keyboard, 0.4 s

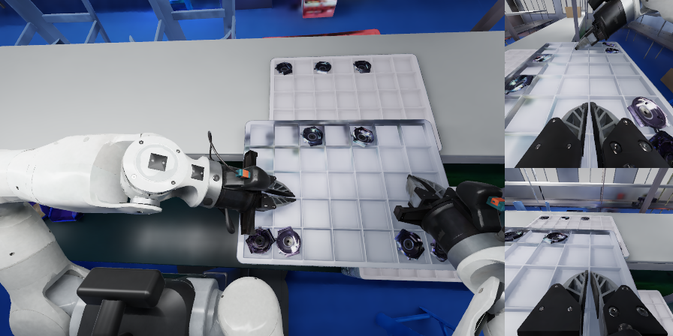R 288 433 128, 1 58 82, 100 0 -1, 3. L 42 429 102, 82 57 -3, -4 1 -100, 3. Camera 973, -6 93 36, 100 6 0

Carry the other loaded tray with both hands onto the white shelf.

R> a18 w13 x3 L> a18 f1 w13 x3
